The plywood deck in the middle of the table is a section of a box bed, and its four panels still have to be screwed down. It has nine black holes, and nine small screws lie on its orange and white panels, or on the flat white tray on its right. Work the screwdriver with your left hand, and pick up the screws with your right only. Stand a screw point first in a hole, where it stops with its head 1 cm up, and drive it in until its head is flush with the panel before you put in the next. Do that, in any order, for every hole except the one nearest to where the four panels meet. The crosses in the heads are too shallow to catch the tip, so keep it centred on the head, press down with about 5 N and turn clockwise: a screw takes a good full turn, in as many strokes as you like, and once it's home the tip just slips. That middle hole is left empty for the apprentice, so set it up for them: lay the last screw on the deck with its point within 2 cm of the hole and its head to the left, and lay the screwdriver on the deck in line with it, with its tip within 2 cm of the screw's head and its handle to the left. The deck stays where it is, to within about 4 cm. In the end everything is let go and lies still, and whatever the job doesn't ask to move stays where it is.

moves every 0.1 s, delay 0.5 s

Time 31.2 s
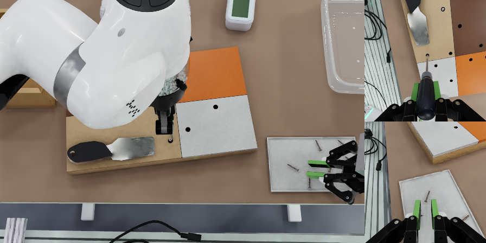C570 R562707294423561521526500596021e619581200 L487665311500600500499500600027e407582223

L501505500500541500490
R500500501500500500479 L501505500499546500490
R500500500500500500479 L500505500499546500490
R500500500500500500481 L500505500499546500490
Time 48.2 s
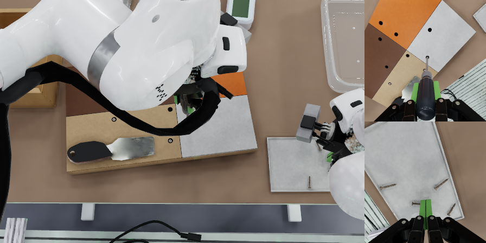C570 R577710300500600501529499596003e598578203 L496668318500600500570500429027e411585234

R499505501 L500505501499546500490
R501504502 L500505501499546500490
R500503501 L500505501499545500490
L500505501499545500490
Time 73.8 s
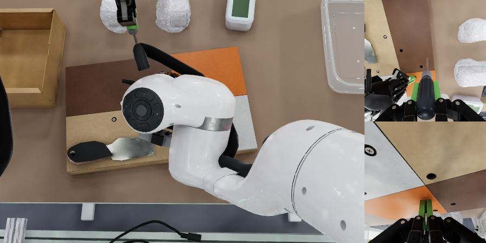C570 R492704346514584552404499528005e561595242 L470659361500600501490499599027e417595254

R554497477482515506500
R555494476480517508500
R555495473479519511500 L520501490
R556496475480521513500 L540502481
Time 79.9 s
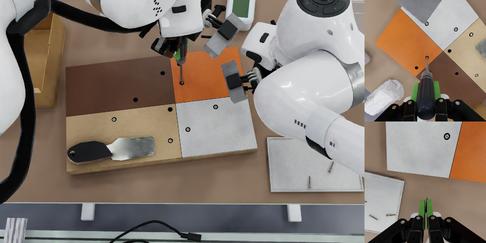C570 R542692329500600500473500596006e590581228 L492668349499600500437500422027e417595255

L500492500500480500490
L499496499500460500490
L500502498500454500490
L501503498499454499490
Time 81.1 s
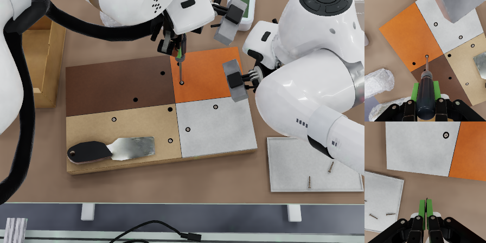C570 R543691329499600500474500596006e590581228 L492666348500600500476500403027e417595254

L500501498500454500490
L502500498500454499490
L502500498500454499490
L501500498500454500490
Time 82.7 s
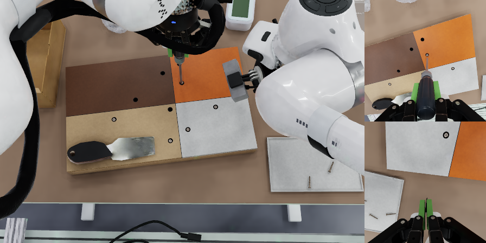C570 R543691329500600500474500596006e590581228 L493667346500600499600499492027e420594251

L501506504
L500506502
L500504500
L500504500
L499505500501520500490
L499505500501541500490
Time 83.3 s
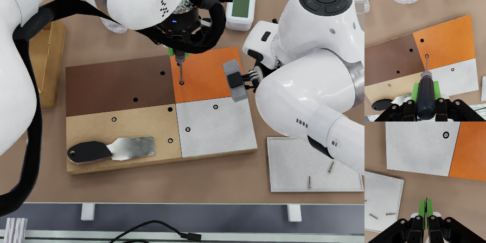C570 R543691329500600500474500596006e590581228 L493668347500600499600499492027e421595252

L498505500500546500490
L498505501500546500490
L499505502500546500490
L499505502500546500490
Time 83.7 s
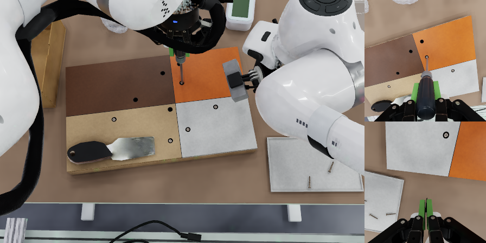C570 R543691329500600500474500596006e590581228 L493668347500600499599500486027e421595252

L499505502500546500490
L499505502500546500490
L499505502500546500490
L500505502500546500490
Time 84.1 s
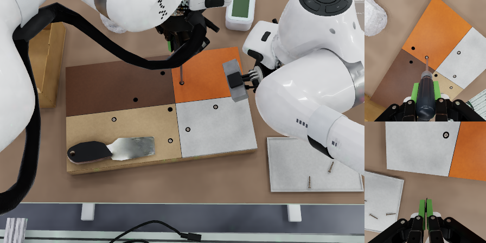C570 R543691329500600500474500596006e590581228 L492669347500600499567500426027e419595253

L500504502500546500490
L501504502500546500490
L500504502500545500490
L500504502500545500490
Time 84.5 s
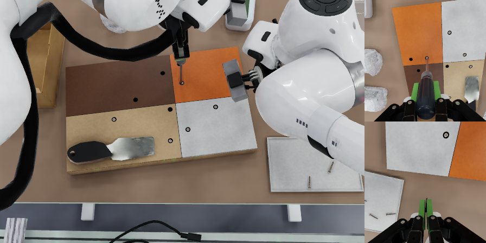C570 R543691329500600500474500596006e590581228 L492669348500600499503499400027e418595254

L501504501500546500490
L501504501500546501490
L500498501500526501490
L500492501499506500490
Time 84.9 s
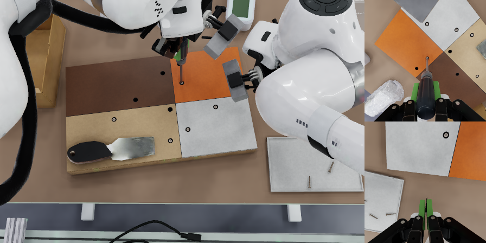C570 R543691329500600500474500596006e590581228 L493669349500600500437500422027e417595255

L484484508500481500490
L468478515500463500490
L453481522500458500490
L451486523500459500490
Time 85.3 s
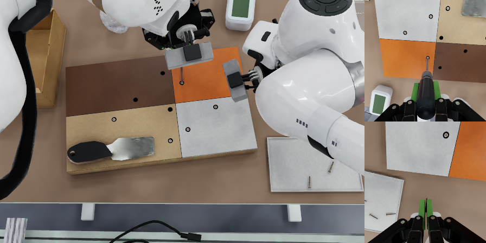C570 R543691329500600500474500596006e590581228 L493669350500600500403500476027e416596256

R486499505503499492494 L450493524500459500490
R473499509505499484494 L449496523500458500490
R449501515508489480494 L456497520500458500490
R442502521508478480494 L463498517500459500490
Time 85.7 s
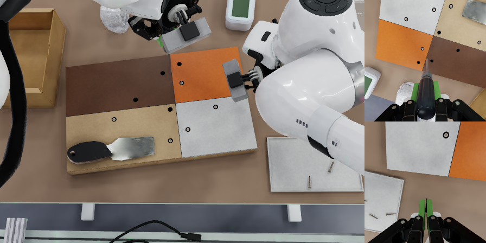C570 R543691329500600500474500596006e590581228 L484663355499600500417499445027e414595256

R441502524509474482494 L484499507500458500490
R441502523510473484494 L497500501500456500490
R440504523511471488494 L505500497500455501490
R440505523511470490494 L502500498500455501490
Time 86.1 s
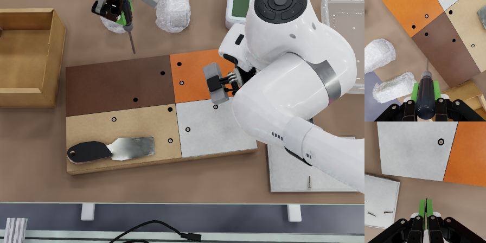C570 R535691332514599506469499595006e585583232 L462660366500600499466499406027e410595257

R440509524508467495494 L499500499500456500490
R441511524505465497494 L500500499500456500490
R458514519502475500494 L502499499501455500490
R473516513500485500494 L502499499501455500490
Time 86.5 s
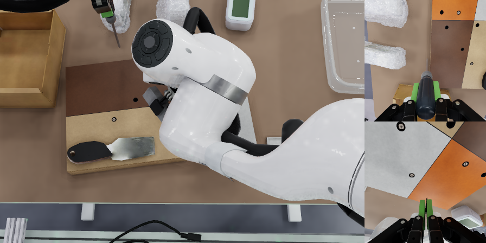C570 R509692341532590529434499575005e569592242 L455659368500600499531499405027e409595258

R488509505500492500494 L501500498500475500490
R495502502 L500501498500495500490
R500498499
hold
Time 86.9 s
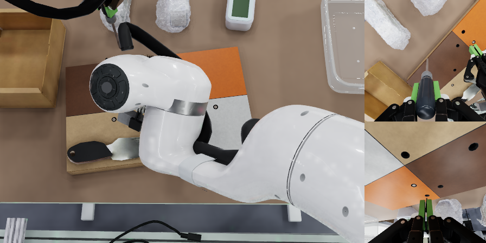C570 R485697351519584550407499537005e560599247 L456659368501600499584499446027e411595257

hold
hold
hold
hold
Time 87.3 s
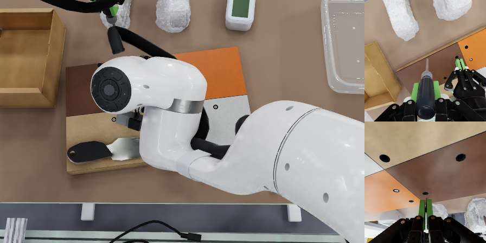C570 R480700354514584552404499527005e558602250 L456659367501600499596499473027e411595257

hold
hold
R501503499 L500500500500480500490
R502506499 L501500500500461500490
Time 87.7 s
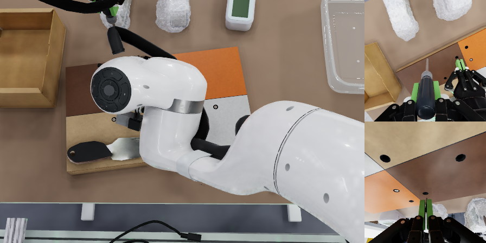C570 R480700353514584552404499527005e558602249 L456659367501600500596499473027e411595257

R501508499 L502500500500456501490
R500507501 L503500500500456501490
R499507501 L502500501500455501490
R499507501 L502500501500455500490
R499504501 L503500501500456500490
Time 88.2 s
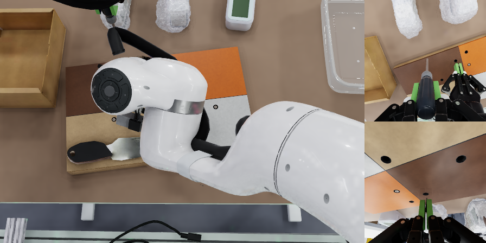C570 R480701353514584552404499527005e558602249 L456659367501600500600499494027e411595256

R499502501 L502500501499456500490
R499500500500501500514 L501500502499455501490
R499499500500501500509 L502499502500455501490
R499490500500500500509 L503499501500456501490
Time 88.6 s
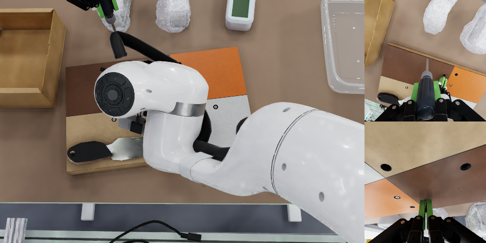C570 R481703353514584552404499527005e558603250 L457659367501600500581499558027e413595256

R500481501 L502500501500456500490
R520482489493511502500 L500500501500475500490
R539490477486521504500 L501500501500495500490
R549495469482527507500
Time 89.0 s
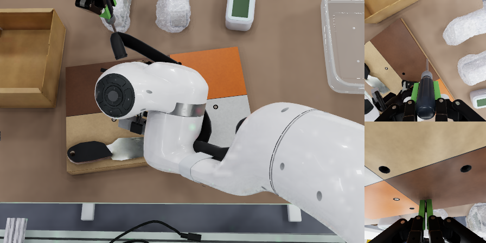C570 R481704353514584552404499527010e558603250 L457659368500600500526500597027e414595257

R550494469483531510500
R549497469484532512500 L520501492
R546497471485532513500 L540501482
R545499472488532515500 L555504475
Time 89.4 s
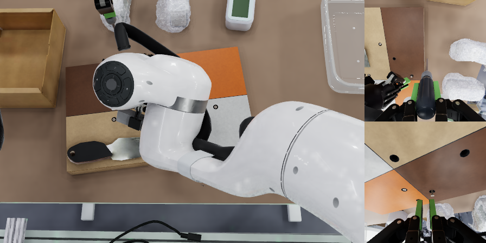C570 R486698350517587546407498538014e561599248 L458659368500600501479500598027e415596257

R544498472491533515500 L551506476
R543500472494534515500 L536512483
R542500472496534515500 L526517488
R540501474499535513500 L510512496
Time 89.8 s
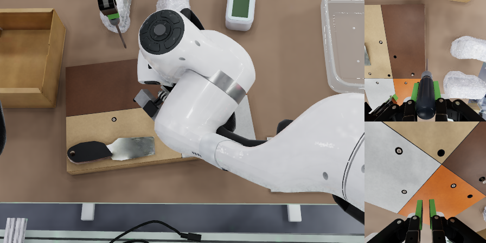C570 R506696337516597515435499576014e571591242 L463659366501600500480500598027e416596256

R540502473500536511500 L502504500
R538502474501536506500 L498497501
R539502475501537502500
R538502477500537499500
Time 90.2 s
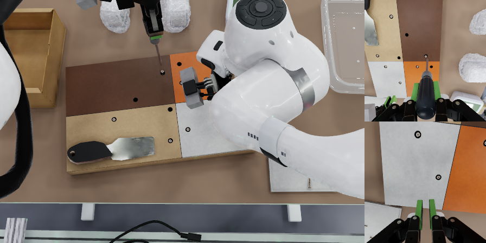C570 R525695326498600500482500598014e585583232 L482663356501600500480500598027e421596253

R537503477500537499500
R536504479500537498500
R534505480500537498500e499503464
R532505481499537498500e494504469
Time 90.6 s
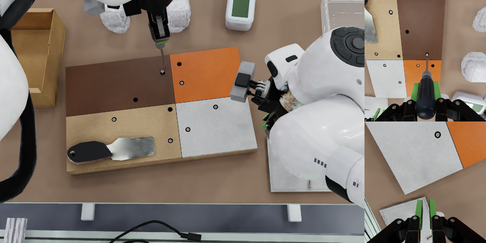C570 R542696316486599505537501593014e596579215 L484665356501600500479500598027e422596253

R531506483498538498500
R527508483496537499500
R525509485496537499500
R522511487495537500500
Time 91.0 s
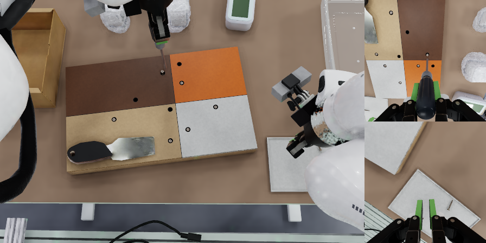C570 R558697306491599511581501558014e601579201 L484665356500600500480500598027e422596253

R519512488495537500500
R510512493495530501500
R505512497495523501500
R500507501497512501500
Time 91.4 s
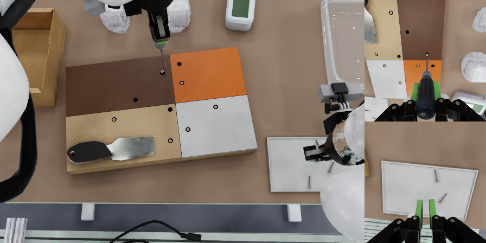C570 R570700298499600509600501504014e599580191 L484665356500600500480500598027e422596253

R499502502
R498498501
hold
hold
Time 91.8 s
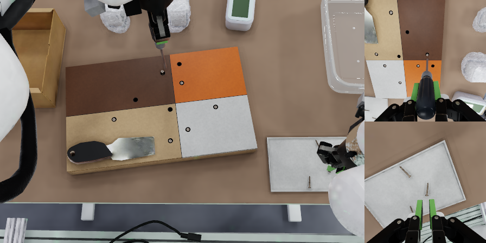C570 R578705293501600502590500456014e595581190 L484665356500600500480500598027e422596253

hold
R503507504 L496502499
R506514509 L492504499
R507519511 L493506498
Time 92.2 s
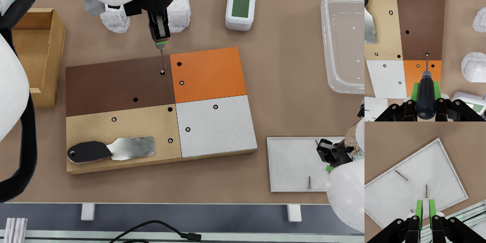C570 R578707294500600500587500450014e594580194 L484665356500600500479500598027e422596253

R505517509 L498506499
R502510504 L501505499
R501508502 L501504499
R501505501 L500505499500520500490
R501503501 L499505499500540500490
R501502501501500499485 L499505500500546500490
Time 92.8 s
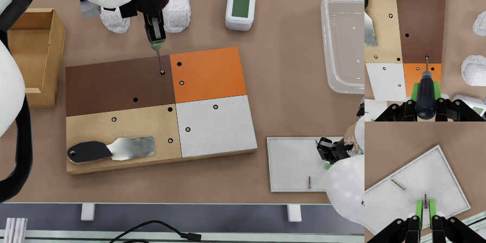C570 R579712296500600500587500450014e594579200 L482666356500600500479500598027e421595252

R501502501501500499485 L498505500500546500490
R501502500500501500487 L498505500500546500490
R500502500500501500495 L498505500500546500490
R499502500500500500495 L498505500500547500490
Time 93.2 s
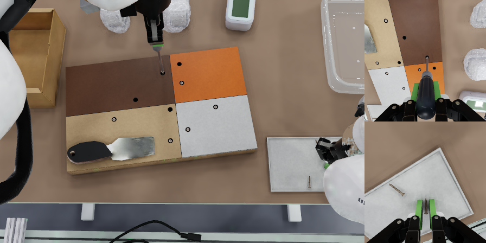C570 R580714297500600500587500450014e594579203 L482667355500600501501499600027e421595252

R500502500500500500495 L498505500500547500490
R499496499500493500495 L498505500499546500490
R499491499500485500495 L498505500499546500490
R499489499500472500495 L498505500500546500490
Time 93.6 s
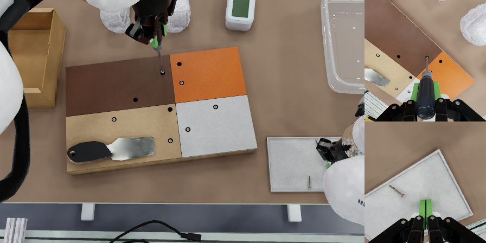C570 R580714297501600501586500450004e594579203 L482667355500600500566500576027e420595253

R500489500500462500495 L499505500500546500490
R500494500499459500495 L498505500500546500490
R500495500499459500495 L498505501500546500490
R499495500500460500495 L498505501499546500490
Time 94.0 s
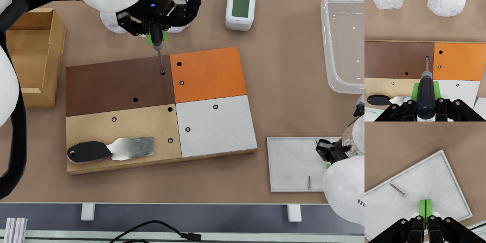C570 R580714297501600501590500457004e594579202 L481667355500600500599500514027e418595253

R499495500500460500495 L498505501500546500490
R500496500500459500495 L499505501500546500490
R500497499500459501495 L499505501500546500490
R500499499500460501495 L499505501500546500490
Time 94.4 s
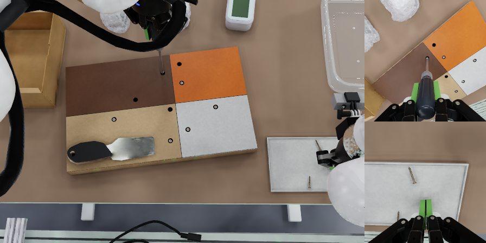C570 R579711297501600501599499512004e597579200 L481668355500600500584500446027e417594254

R500499499500459500495 L499505501500547500490
R500500500500459500495 L499505501500547500490
R500500501500460501495 L499505501500546500490
R500503501500470501495 L499505501500546500490
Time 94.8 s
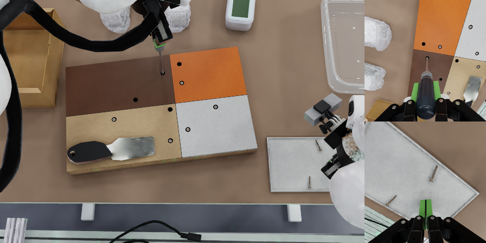C570 R579711297500600501573499568004e600579200 L481668355500600499529499404027e416594254

R500505500500481500495 L500505501500546500490
R499506501501491500495 L500505501500546500490
R500505501 L500505501500546500490
R500503501 L500499501499526500490
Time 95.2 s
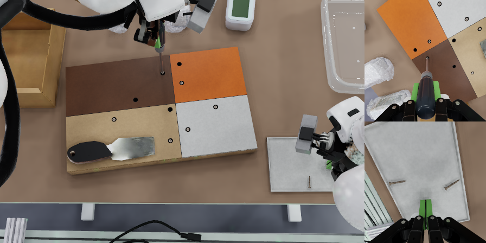C570 R578711296500600500520500598004e603579201 L481668356500600500459500409027e415595255

R500502500 L500492501499506500490
L501493499500480500490
L501496498500460501490
R500500501500500500514 L501502497500454500490
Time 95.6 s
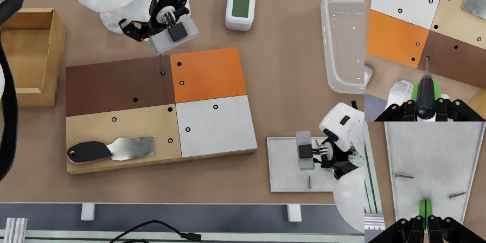C570 R578714296499600501495499600004e604579203 L481668356500600500410500457027e414595256

R500499501500500500510 L501502498500454500490
R500493501500500500510 L500501498500454500490
R500487499 L500500497500454500490
R506481500499500512500 L501500497500454500490
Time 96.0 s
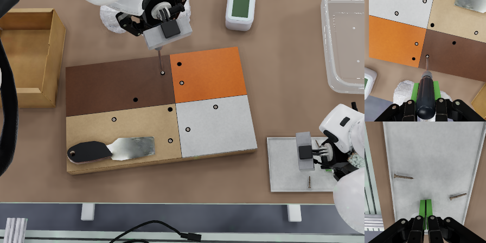C570 R578714296499600501495499600004e604579204 L481666357499600500413499450027e413595257

R513481500498500524500 L500500497501454500490
R518487500497499535500 L500501497500454500490
R514491500497499536500 L501501497500454500490
R509494502497499537500 L500500497500454500490
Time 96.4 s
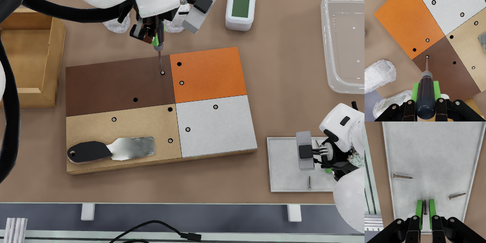C570 R578713296499600501495499600014e606579203 L480667356499600499467499405027e415595256

R510495504497499537500 L501500497501455500490
R507498504498499531500 L501500497501455500490
R505499505499499524500 L500501497500454500490
R498499503499498512500 L501500497500454499490
